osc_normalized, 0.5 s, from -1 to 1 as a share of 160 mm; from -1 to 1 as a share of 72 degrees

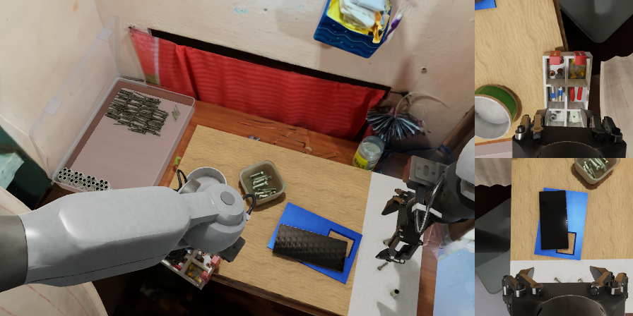R 289 -302 184, 10 14 -99, 84 -55 0, 89. L 403 72 104, 23 20 -95, -67 74 -1, 53. Camera 123 27 896, 49 -14 -86, -27 -96 0

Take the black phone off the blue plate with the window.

[0.000, 0.000, 0.000, 0.000, 0.000, 0.000, -1.00, -0.004, -0.005, 0.006, -0.002, 0.000, 0.000, -0.21]
